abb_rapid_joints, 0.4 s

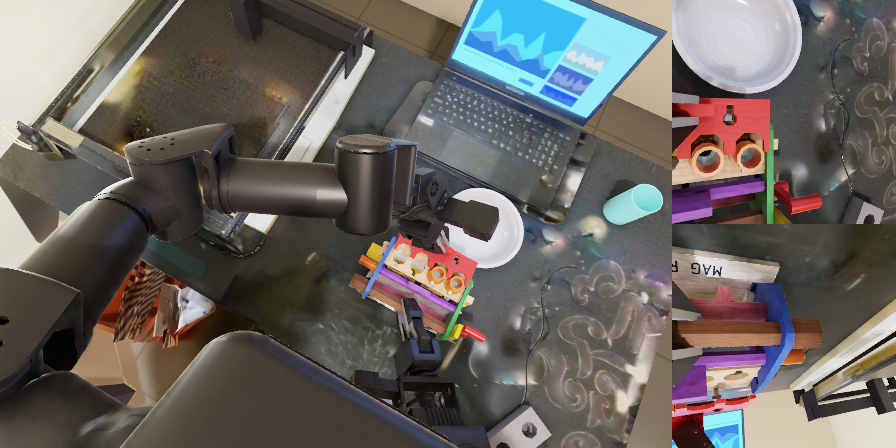R joints 10 -49 60 -118 47 30 -7, 286 -72 89, 75 50 -43, 49 0 87, 20. L joints -48 21 -70 -98 11 58 -46, 413 -64 150, 1 -50 -87, -100 -1 0, 10. Camera 166 16 899, 24 13 -96, 49 -87 0
T_ROB_R: MoveAbsJ [9.7,-48.5,60.2,-118.5,47.0,29.7,-7.1], vmax, fine, tool0;
T_ROB_R: g_MoveTo 20.0;
T_ROB_L: MoveAbsJ [-48.1,20.9,-70.0,-98.3,11.1,58.4,-45.5], vmax, fine, tool0;
T_ROB_L: g_MoveTo 10.1;

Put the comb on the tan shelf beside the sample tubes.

T_ROB_R: g_MoveTo 0.0;
T_ROB_L: MoveAbsJ [-47.5,20.8,-70.4,-97.1,10.8,57.0,-45.2], vmax, fine, tool0;
T_ROB_L: g_MoveTo 0.0;
